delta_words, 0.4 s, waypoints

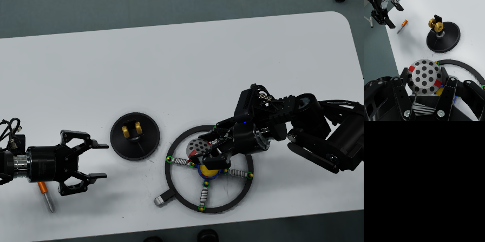R 38 898 200, -78 63 -7, 31 48 82, 63. L -176 896 172, 87 48 14, 9 -43 90, 65. Camera 1044, 0 96 29, 100 0 0

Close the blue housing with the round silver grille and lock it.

R right 14 down 27 near 10 tipaway 13 ccw 9 tipright 6 close 40 L left 46 down 19 near 4 tipaway 3 cw 10 tipleft 15 close 8
